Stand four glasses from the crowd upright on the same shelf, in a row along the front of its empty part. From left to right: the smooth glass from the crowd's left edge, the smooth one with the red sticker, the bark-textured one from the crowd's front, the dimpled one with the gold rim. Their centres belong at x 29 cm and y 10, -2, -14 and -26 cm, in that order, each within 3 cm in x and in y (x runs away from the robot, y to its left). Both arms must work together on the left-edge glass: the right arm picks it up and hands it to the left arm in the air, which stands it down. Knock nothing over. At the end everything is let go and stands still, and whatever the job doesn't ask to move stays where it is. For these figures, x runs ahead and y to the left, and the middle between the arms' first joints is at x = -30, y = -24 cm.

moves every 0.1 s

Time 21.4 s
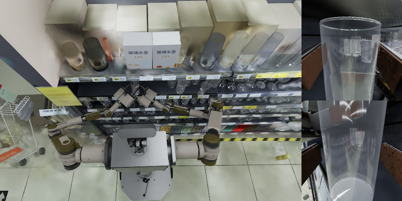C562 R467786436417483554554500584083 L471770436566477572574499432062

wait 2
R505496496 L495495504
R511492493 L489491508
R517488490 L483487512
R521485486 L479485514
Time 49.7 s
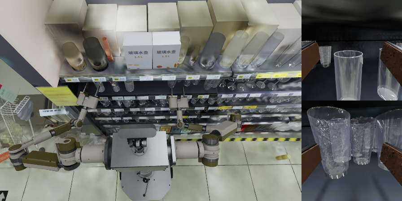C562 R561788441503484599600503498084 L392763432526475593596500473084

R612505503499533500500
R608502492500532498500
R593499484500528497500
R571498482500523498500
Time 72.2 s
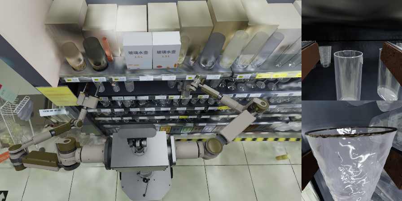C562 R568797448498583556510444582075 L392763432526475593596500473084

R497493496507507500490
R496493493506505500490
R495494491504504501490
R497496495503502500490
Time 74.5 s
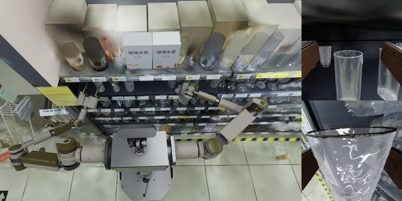C562 R562793437502578563519438576075 L392763432526475593596500473084

R488499491498498501490
R491499493
R490499495499498501490
R487499495498497501490
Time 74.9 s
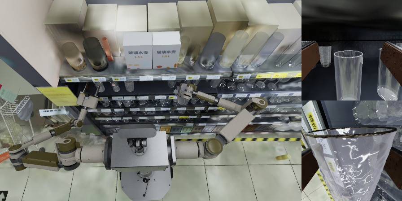C562 R558792434500580561517440578075 L392763432526475593596500473084

R487498495498498501490
R489498496499498501490
R489499498499498502490
R487499498499498502490
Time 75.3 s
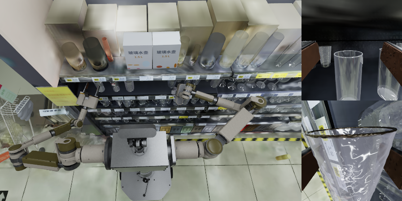C562 R553792432496581559516442580075 L392763432526475593596500473084

R486498498500498502490
R488498499500498502490
R488498500500498502490
R486498500
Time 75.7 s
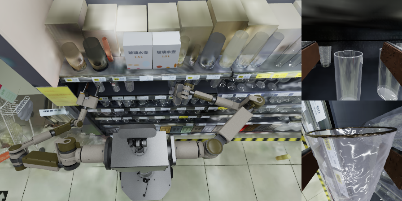C562 R547791432492581559516443581075 L392763432526475593596500473084

R486498500500499502490
R487498501501498503490
R489497502
R488497501501499502490
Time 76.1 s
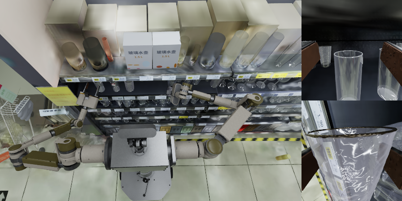C562 R542790432489580559516443580075 L392763432526475593596500473084

R485497501501499504490
R488498502500499503490
R489498502501499502490
R488497503502500503490
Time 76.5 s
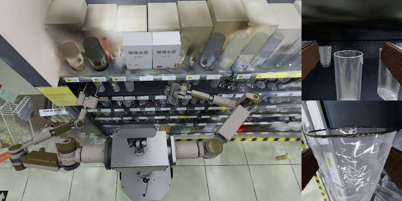C562 R537789433484578560518442580075 L392763432526475593596500473084

R486498503502500504490
R488498502501500503490
R489498502501500503490
R488497504502501504490
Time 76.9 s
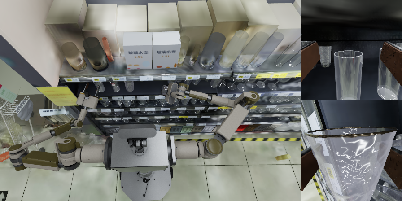C562 R531788434480576562522442578075 L392763432526475593596500473084

R487497504502501504490
R488498503502500503490
R489497503502501503490
R488496503502501505490
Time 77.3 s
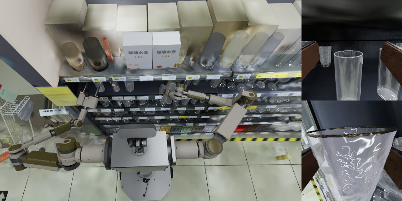C562 R526786435477573565526441576075 L392763432526475593596500473084

R487497504503501505490
R490498503502501504490
R488497503502501505490
R488496505503502506490
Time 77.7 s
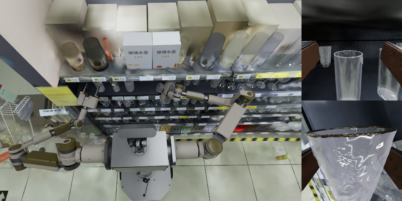C562 R521785437473568568533440573075 L392763432526475593596500473084

R487496504503502506490
R490497503503502505490
R489497503503502505490
R488496504503502507490
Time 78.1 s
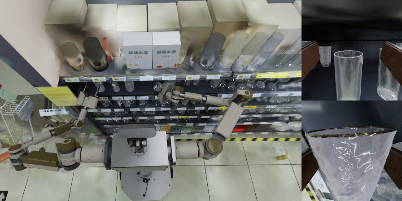C562 R516783439469562572541441569075 L392763432526475593596500473084

R487496504503502508490
R491497503502503506490
R491496503503503507490
R489494505504503509490
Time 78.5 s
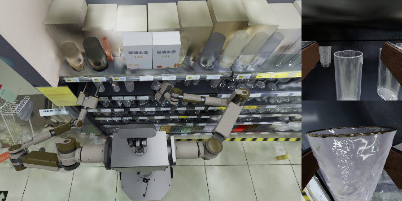C562 R511781441465555576551443564075 L392763432526475593596500473084

R489495505503503509490
R488495504504503510490
R488494504504503511490
R491496503502503509490
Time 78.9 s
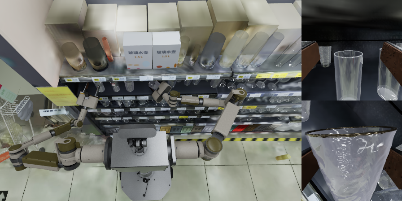C562 R506778443461545580563449559075 L392763432526475593596500473084

R491495504503503509490
R489494504504503512490
R492497502502502509490
R492498503502502508490
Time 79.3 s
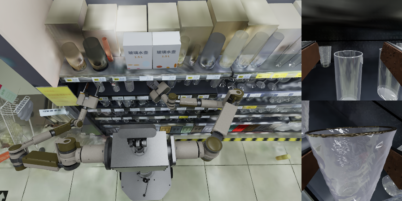C562 R502775445459535584572457554075 L392763432526475593596500473084

R489495505503503512490
R491497503502502509490
R491499503502502508490
R489498505502502511490
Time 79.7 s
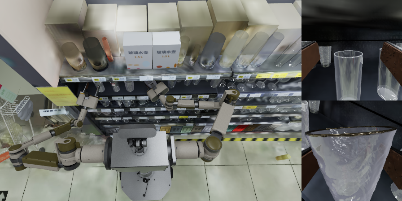C562 R498774446457526586580467550075 L392763432526475593596500473084

R488500504501501510490
R490501504501501508490
R491502504501501507490
R491502503501501506490
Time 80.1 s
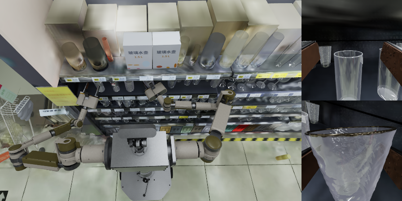C562 R494774448456519588585476548075 L392763432526475593596500473084

R492502503501500505490
R493502502501500505490
R495501502501501504490
R494501501500500504490
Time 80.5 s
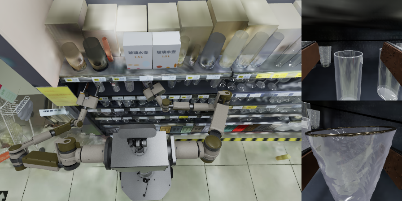C562 R491774449455515588586482547075 L392763432526475593596500473084

R494501501500500504490
R496502502501500503490
R495502501501500503490
R496502501500501503490
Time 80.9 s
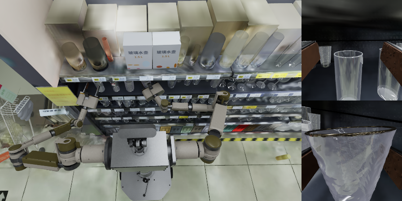C562 R489775450454512588587486547075 L392763432526475593596500473084

R496502501500500503490
R497501501
R498501501500500502490
R497500500
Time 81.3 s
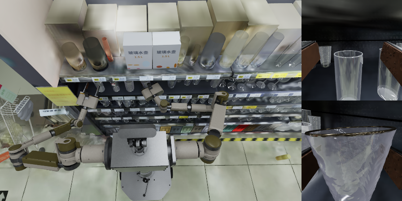C562 R488775450454510588588489547075 L392763432526475593596500473084

R497501500500500502490
R498501501
R498501501500500502490
R498500500
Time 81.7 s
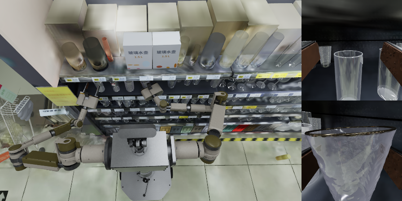C562 R487775451454509588588491546075 L392763432526475593596500473084

R498501500501501503490
R498500500501501505490
R497502499500500504490
R497500500501500504490
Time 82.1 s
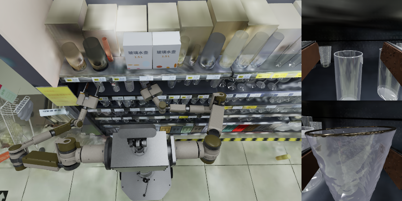C562 R486775451454505589589496546075 L392763432526475593596500473084

R498500500501500504490
R498502499501500504490
hold
hold
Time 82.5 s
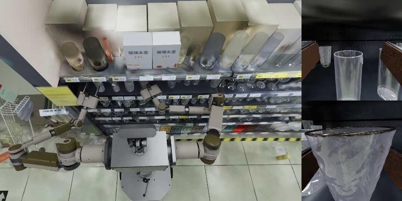C562 R485776451454502589589499546075 L392763432526475593596500473084

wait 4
R500501500
R500502500
R500503500
R500503500
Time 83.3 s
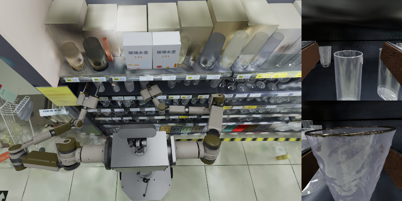C562 R485776451454502589589499546075 L392763432526475593596500473084

R500503500
hold
R500502500
R500502500
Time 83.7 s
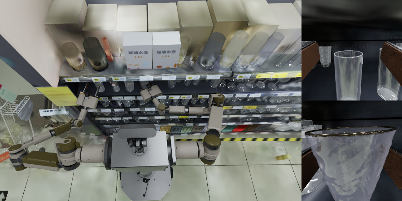C562 R485777451454502589589499546075 L392763432526475593596500473084

R500502500
R500502500
R500503500
R500502500
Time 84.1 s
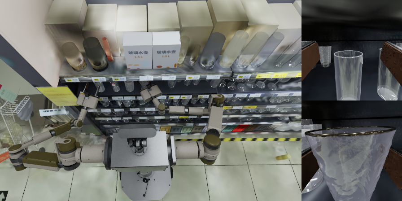C562 R485778451454502589589499546075 L392763432526475593596500473084

R500502500
R499502500
R500502500
R500502500
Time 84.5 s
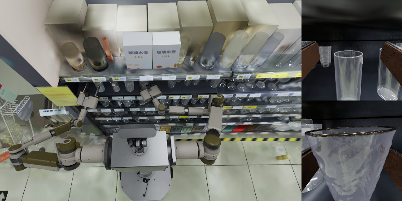C562 R485779451454502589589499546075 L392763432526475593596500473084

R500502500
R500503500
R500503500
hold
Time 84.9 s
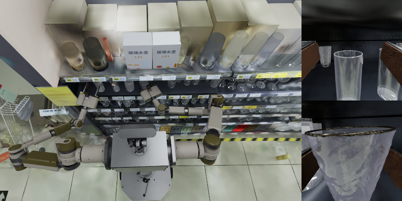C562 R485780451454502589589499546075 L392763432526475593596500473084

R500501500
R500502500
R500502500
R500502500
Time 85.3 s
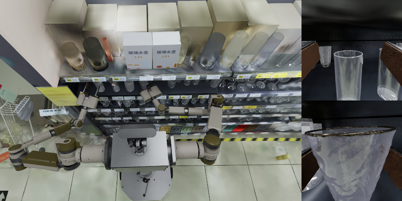C562 R485780451454501589589499546075 L392763432526475593596500473084

R500503500
R500503500
R500503500
R500500500
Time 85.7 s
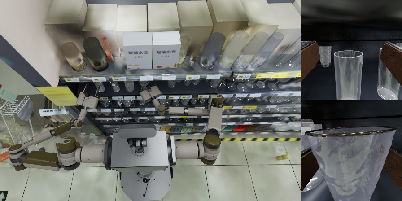C562 R485780451454500589589500546075 L392763432526475593596500473084

hold
hold
hold
hold
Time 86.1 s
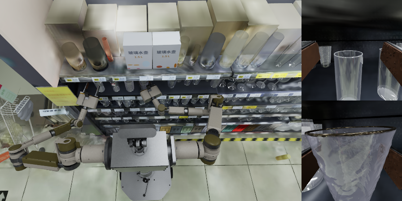C562 R485780451454501589589500546075 L392763432526475593596500473084

R500501500500500500514
R500501500500500500509
hold
hold
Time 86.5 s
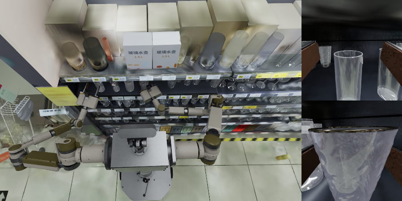C562 R485780451454501589589500546083 L392763432526475593596500473084

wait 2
R502499495
R504498491
R505496489
R506495489500501500500
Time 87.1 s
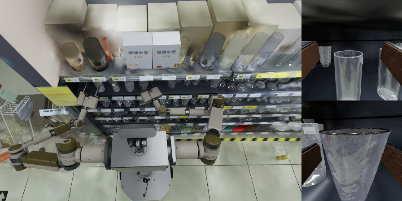C562 R487779447454501589589500546083 L392763432526475593596500473084

R505495490
R502497494
R505492489500504500500
R510488482500507500500
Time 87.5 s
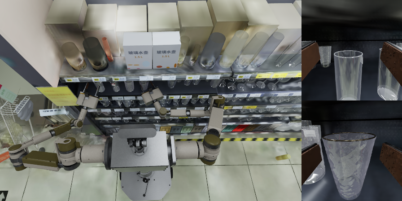C562 R490776443459501591591499541083 L392763432526475593596500473084

R508487478500507501500
R508486479500508500500
R502492488500504500500
R498498497
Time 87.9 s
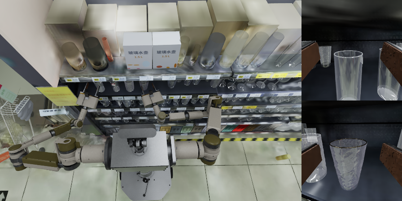C562 R493772436467501594594500533083 L392763432526475593596500473084

hold
hold
hold
hold
